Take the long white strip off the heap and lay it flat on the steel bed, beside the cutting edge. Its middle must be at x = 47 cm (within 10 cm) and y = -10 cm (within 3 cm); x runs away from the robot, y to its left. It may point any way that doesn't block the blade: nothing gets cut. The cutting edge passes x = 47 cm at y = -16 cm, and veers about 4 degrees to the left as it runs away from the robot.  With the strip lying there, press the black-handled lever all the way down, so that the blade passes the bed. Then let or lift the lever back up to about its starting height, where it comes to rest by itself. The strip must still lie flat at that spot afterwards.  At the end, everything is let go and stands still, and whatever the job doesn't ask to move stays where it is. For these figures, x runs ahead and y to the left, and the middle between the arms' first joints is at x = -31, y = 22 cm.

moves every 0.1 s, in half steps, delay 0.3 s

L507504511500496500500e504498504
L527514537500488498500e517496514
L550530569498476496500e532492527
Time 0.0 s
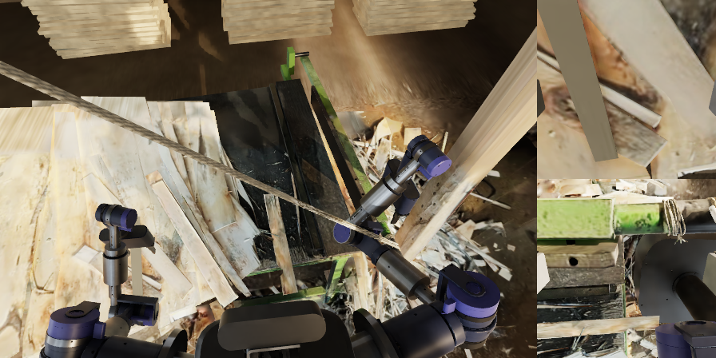C555 R597746388501600492514492401090e557737364 L372790370501600501600499507090e371778315

L570542593498466498500e543486538
L585550604498462500500e550482543
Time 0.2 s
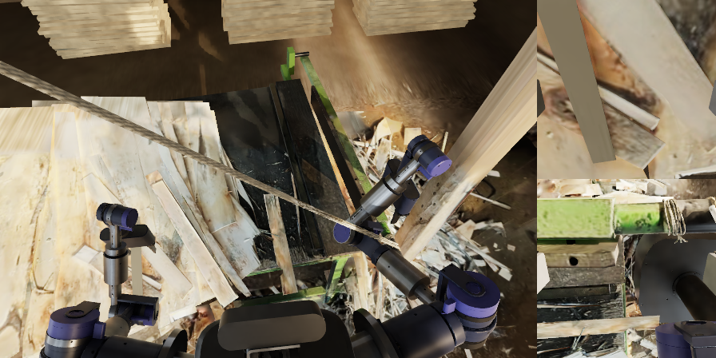C555 R597746388501600492514492401090e557737364 L373791372501600501599499511090e372778315

L591554603500462500500e554478545
L587552597500464502500e552478541
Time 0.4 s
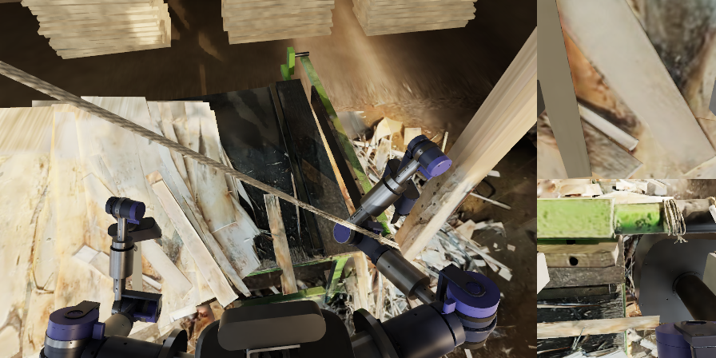C555 R597746388501600492514492401090e557737364 L378795381502600500597498523090e375777319

L577546581500468502500e547476538
L563534560502476502500e538482528
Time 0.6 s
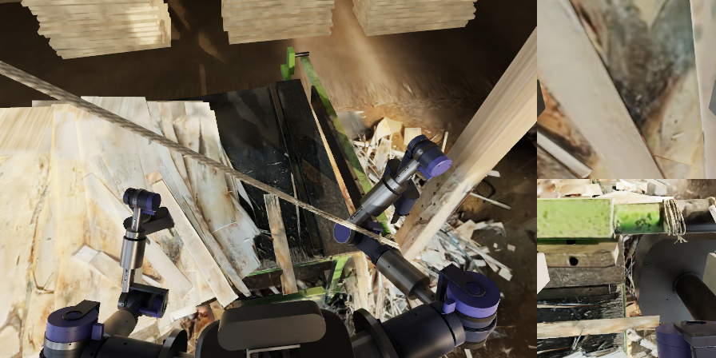C555 R597746388501600492514492401090e557737364 L387801392502600499593499538090e380774323

L541518536502486502500e525488516
L519504514e509496507
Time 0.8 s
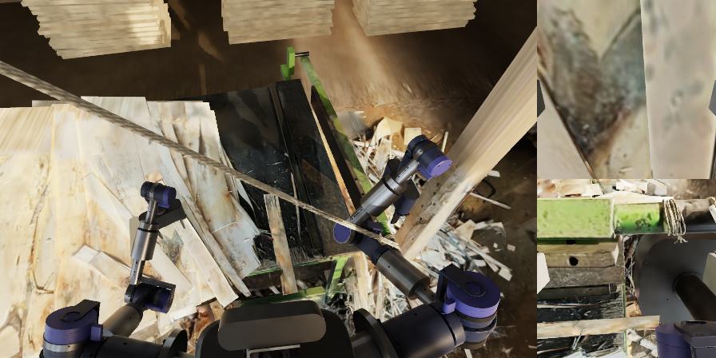C555 R597746388501600492514492401090e557737364 L395807401501600499586500550090e385772328

L506498503
L504496500
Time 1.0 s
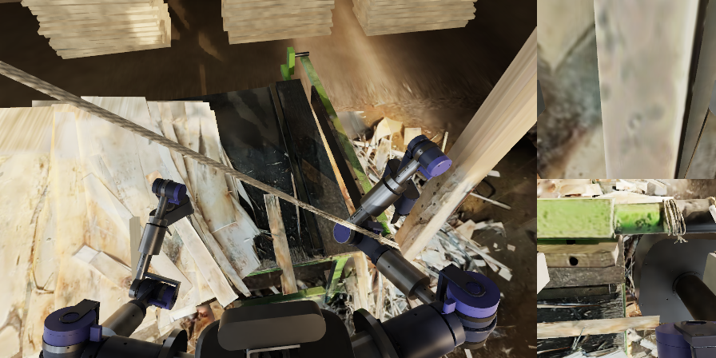C555 R597746388501600492514492401090e557737364 L400811407500600499582501557090e388770330

L504496502
L504496500
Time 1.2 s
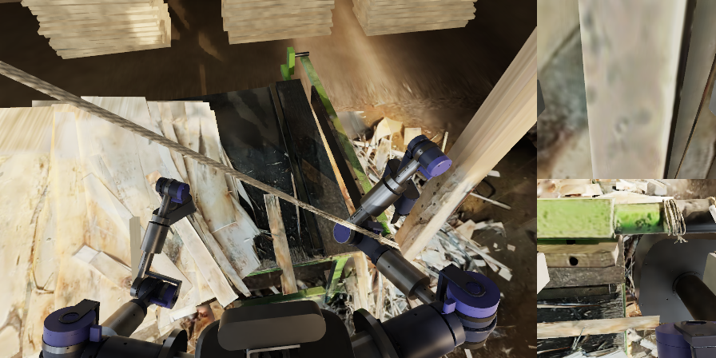C555 R597746388501600492514492401090e557737364 L401811408499600500581501559090e389770331

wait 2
L502514502e500504496
L506540505500502500500e499508488
L506546503e497510486
L502524498e499506490
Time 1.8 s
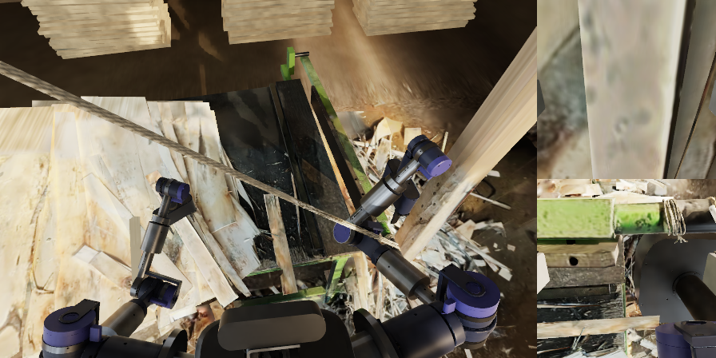C555 R597746388501600492514492401090e557737364 L401812408499600500581500559090e389770331

L500504500
hold
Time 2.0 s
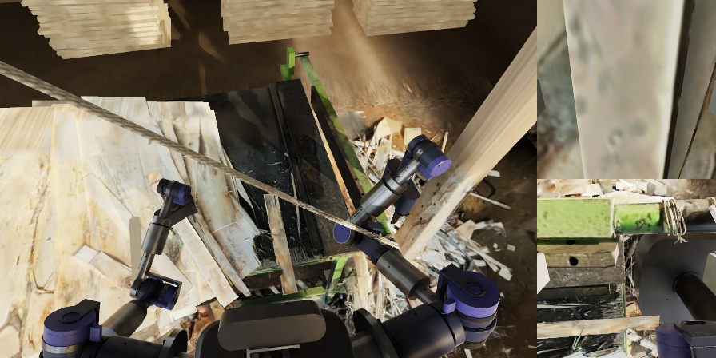C555 R597746388501600492514492401090e557737364 L402816409499600500581500558090e389771330

hold
hold
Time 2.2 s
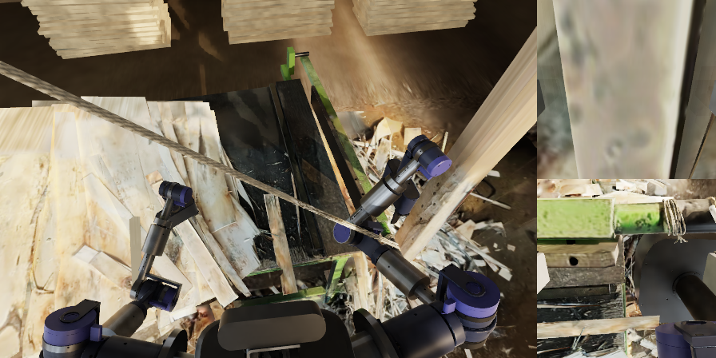C555 R597746388501600492514492401090e557737364 L402818408499600500582501558090e389771329

L500510500
L500520500
L500512498500502500460
L500502500500502500460
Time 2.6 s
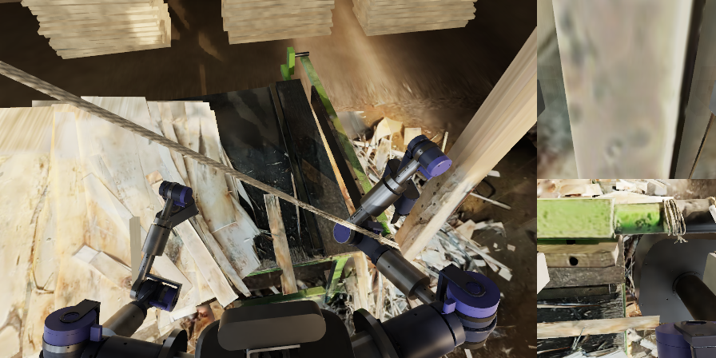C555 R597746388501600492514492401090e557737364 L402818409499600500582500558090e389771329

L507506493500502498460
L504500496500500500460
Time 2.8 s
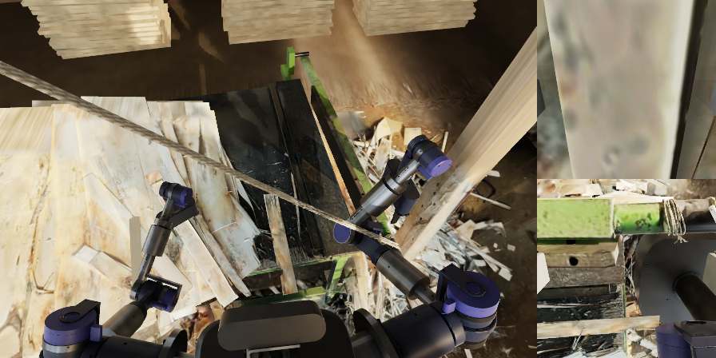C555 R597746388501600492514492401090e557737364 L402819409499600500582500558081e389771329

L502500498500500500460
L500500500500500500460
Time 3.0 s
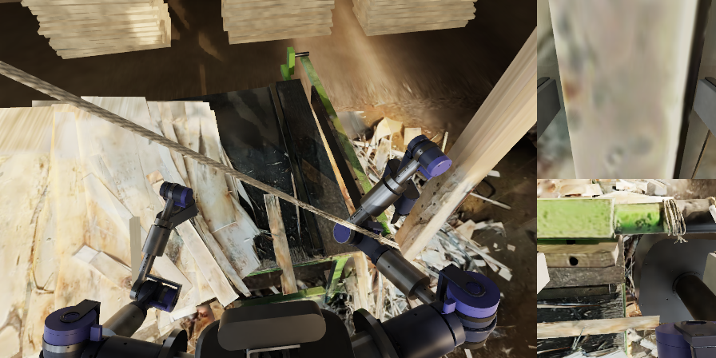C555 R597746388501600492514492401090e557737364 L402819409499600501582500558073e389771329

L498488500
L500476500
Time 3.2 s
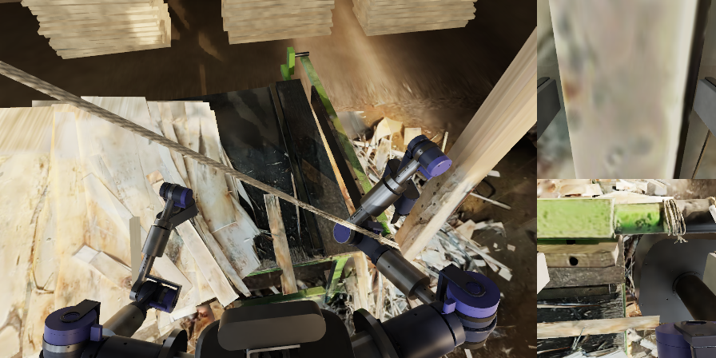C555 R597746388501600492514492401090e557737364 L402819409499600501582500557073e389772328

L500472500
L500472500
L500472500
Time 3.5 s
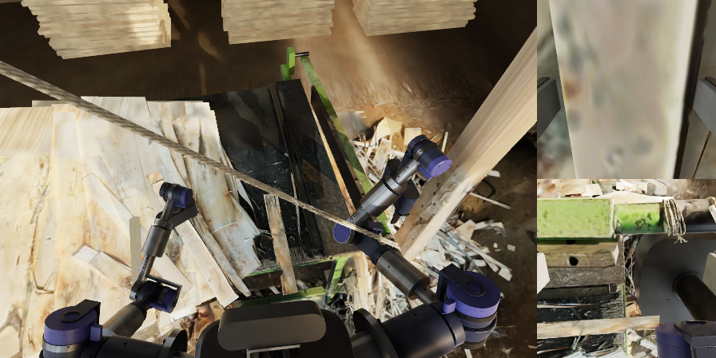C555 R597746388501600492514492401090e557737364 L402819409499600501582500557073e389772328

L502470500
L502470500
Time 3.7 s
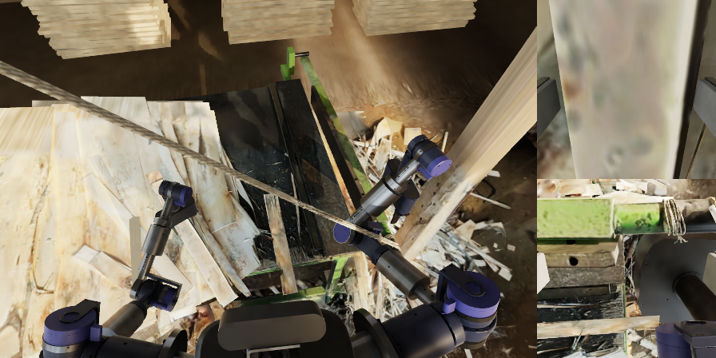C555 R597746388501600492514492401090e557737364 L402816408499600500582501557073e389771330

L500472500
L500482500
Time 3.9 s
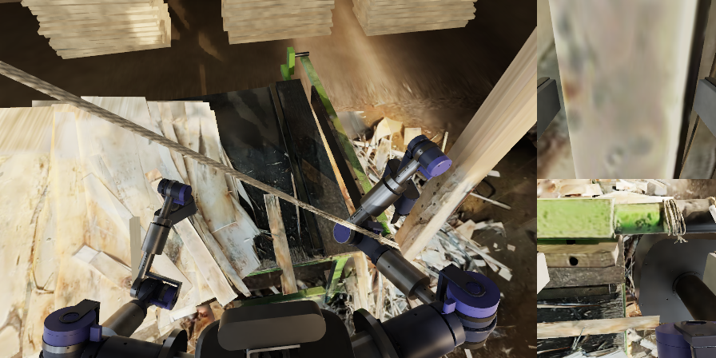C555 R597746388501600492514492401090e557737364 L402813408499600500582501557073e389770331

L500494502
hold
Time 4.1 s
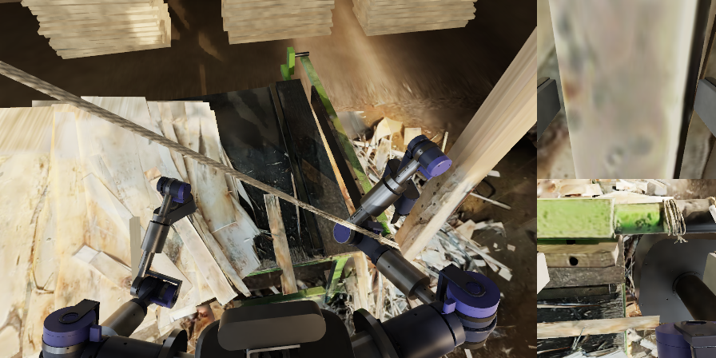C555 R597746388501600492514492401090e557737364 L402810408499600500582501557073e389769332

hold
hold
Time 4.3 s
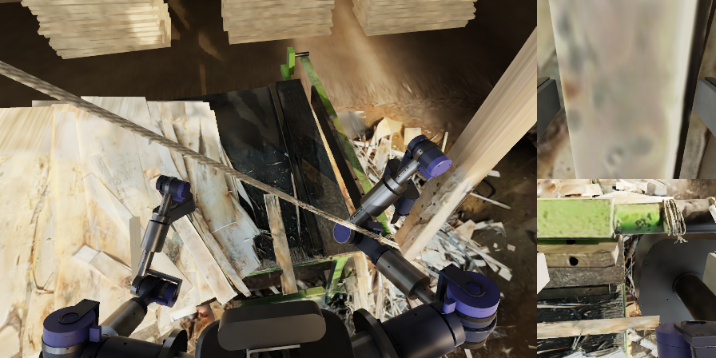C555 R597746388501600492514492401090e557737364 L402808408499600500582501557073e389769332

L535498507500502498490e511492509
L625496522500504496490e544474528
L721490525498508496490e580450548
L768482513498508498490e603430556
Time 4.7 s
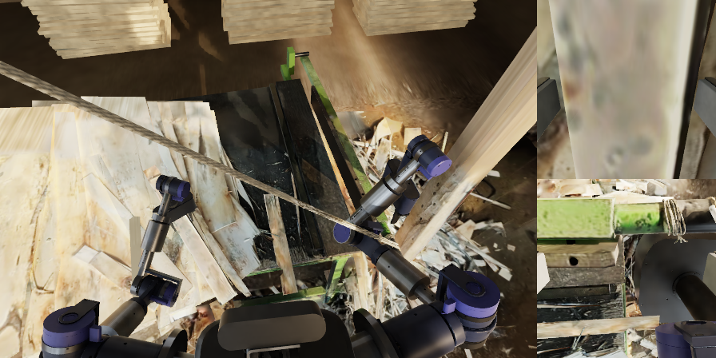C555 R597746388501600492514492401090e557737364 L403808409499600500582500557073e390768333

L756478496500502502490e608422548
L702478483502498504490e593430535
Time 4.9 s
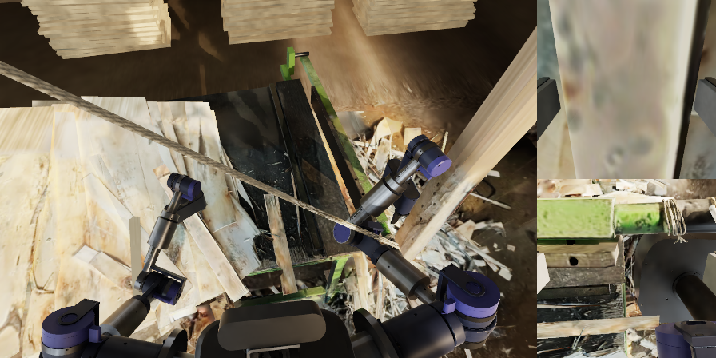C555 R597746388501600492514492401090e557737364 L420808411501600500582499557073e396765336

L622484485e559454518
L547492494e524482506
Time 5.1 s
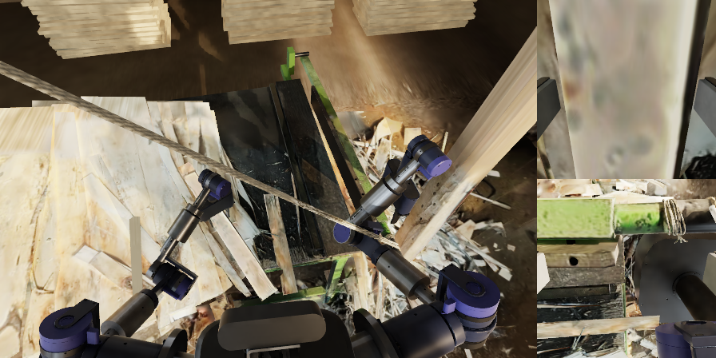C555 R597746388501600492514492401090e557737364 L448806412501600499583500556073e406758342

L508498499
hold
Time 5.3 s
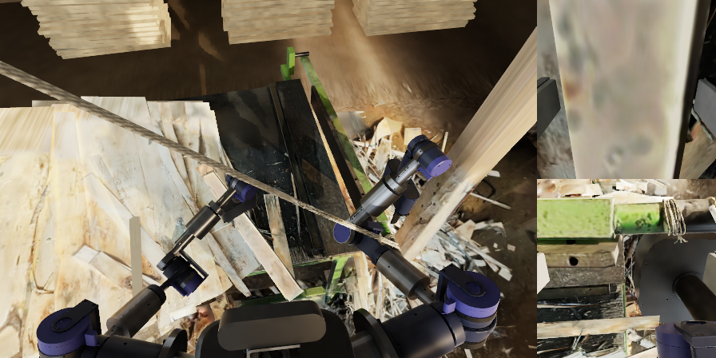C555 R597746388501600492514492401090e557737364 L468804409501600500583500556073e415751345

hold
hold
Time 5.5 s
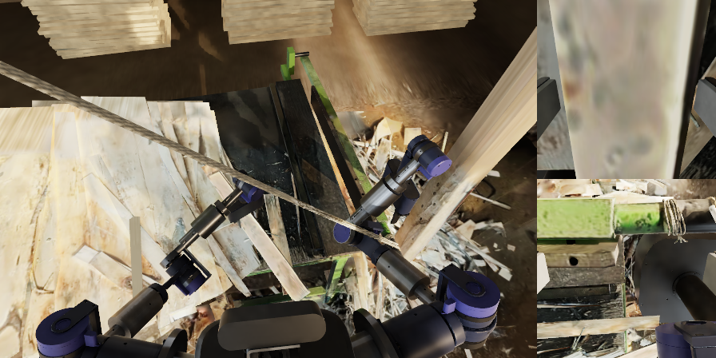C555 R597746388501600492514492401090e557737364 L472804409501600500583499556073e418749345

R498500504500496498500e500502498
R493504513502488496500e497508494
R486508525505476492500e495516487
R475512536505464488500e492522479
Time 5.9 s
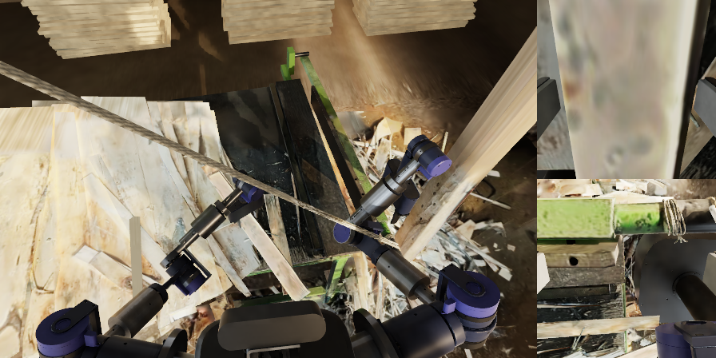C555 R597746388501600492514492401090e557737364 L472804409501600500583499556073e418749345

R460516544505452484500e490528473
R441522551505442484500e489534467
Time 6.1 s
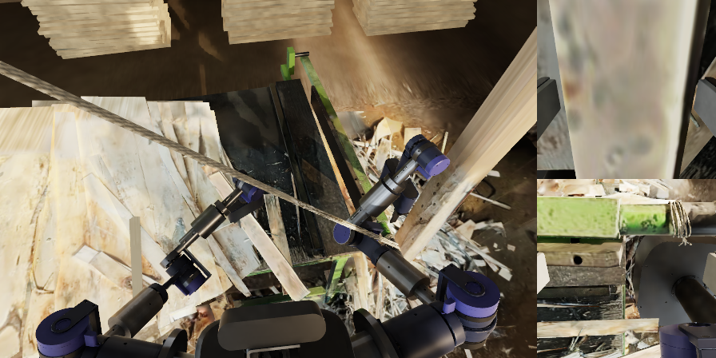C555 R596746390503600493520493402090e556738363 L472804409501600500583499556073e418749345

R423528553505436484500e490538461
R403538549505430486500e488540457
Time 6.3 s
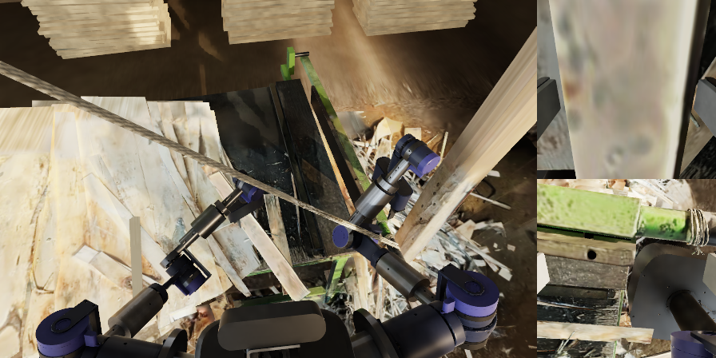C555 R593747394509600496534494406090e555741361 L472804409501600500583499556073e418749345

R382548539503424488500e489542451
R361560525499422492500e491542449
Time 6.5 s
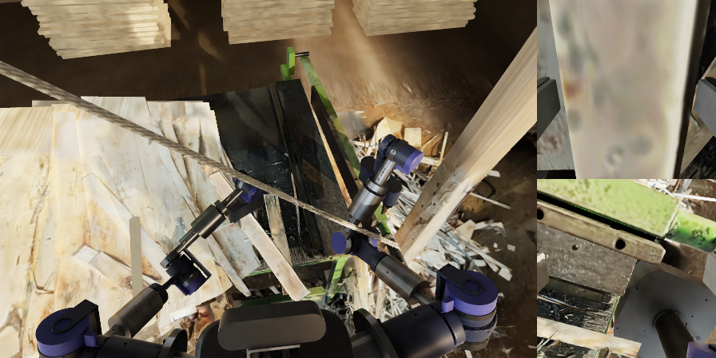C555 R586750400515599501553493416090e554744357 L472804409501600500583499556073e418749345

R347570506497420494500e491542447
R339578483492422497500e491540445
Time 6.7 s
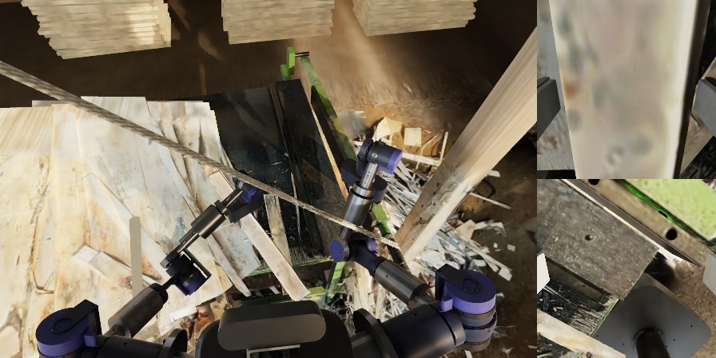C555 R575754405519598508574491433090e553749352 L472804409501600500583499556073e418749345

R335586459490424501500e493536445
R341588439488428503500e495536445
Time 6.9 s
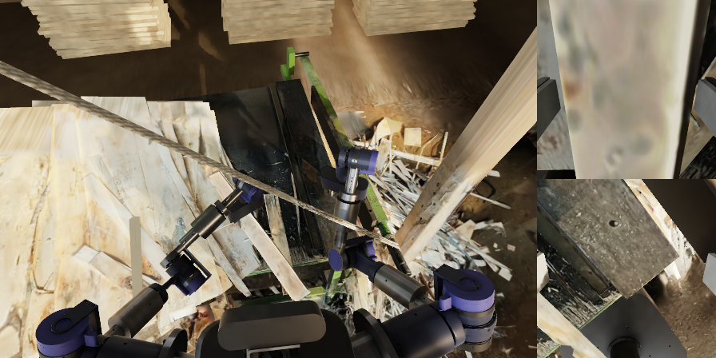C555 R564759408519597512586489450090e552752349 L472804409501600500583499556073e418749345

R351588420486434505500e495530447
R366582407483440506500e496526451
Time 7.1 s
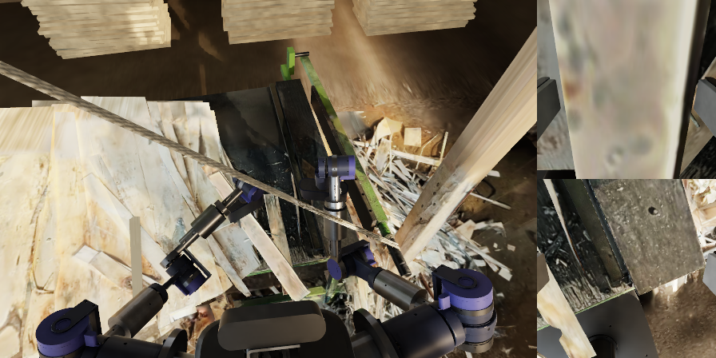C555 R547767407516598515597487478090e551756343 L472804409501600500583499556073e418749345

R385574401481448506500e498522456
R404564405483456506500e498518462
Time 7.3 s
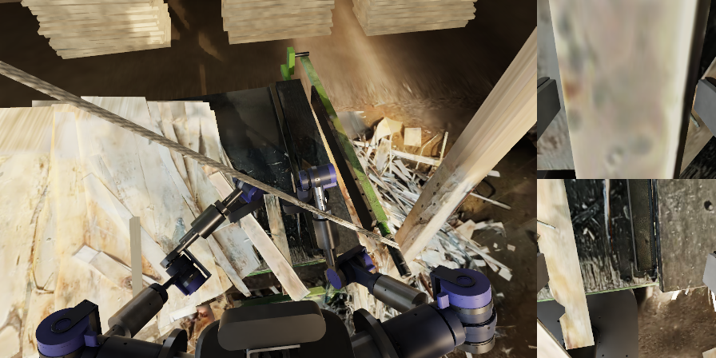C555 R525778399510599514599489511090e551761336 L472804409501600500583499556073e418749345

R425550417485464507500e499516468
R450536435489476505500e500510478
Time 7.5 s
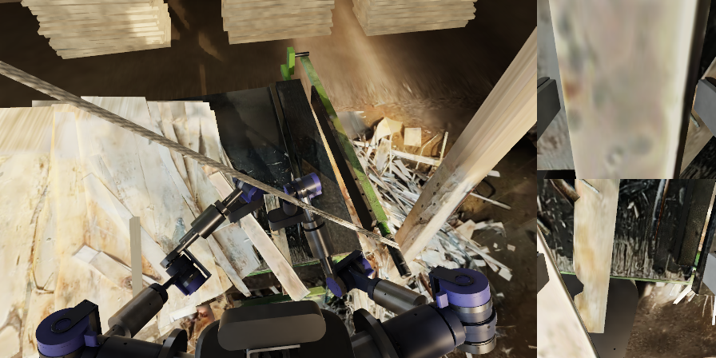C555 R512786389505599509594492533090e550764331 L472804409501600500583499556073e418749345

R471520461494486501500e499506486
R489508485e499502494
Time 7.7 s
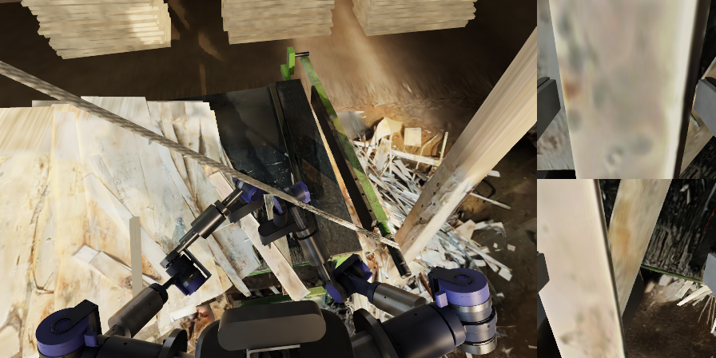C555 R504791381502600505590496544090e550765328 L472804409501600500583499556073e418749345

hold
hold
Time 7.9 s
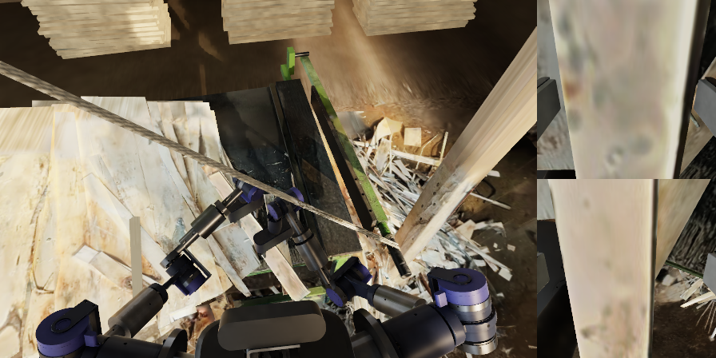C555 R498796374500600501584500554090e550766325 L472804409501600500583499556073e418749345

hold
hold
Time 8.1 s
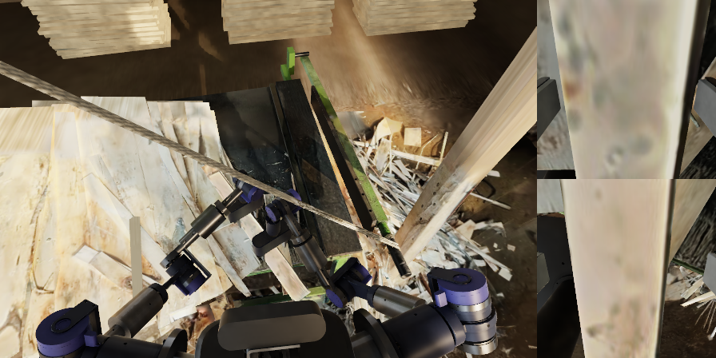C555 R497797372500600500584500555090e550767324 L472804409501600500583499556073e418749345

R498516500e505506494
R494542497e509514485
R494548495500498500500e512514481
R498524496e507508491
